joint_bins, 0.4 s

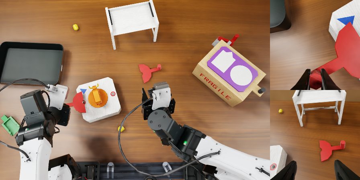R joints 57 67 26 13 39 23, 261 -33 168, 89 24 -38, 23 -97 -9, 48. L joints 18 54 26 -31 10 29, 230 288 89, 54 -2 -84, -23 -96 -12, 15. Camera 29 22 903, 30 0 -95, -1 -100 0

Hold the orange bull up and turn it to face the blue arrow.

146 164 156 116 137 139 127 128 128 128 127 128 128 0
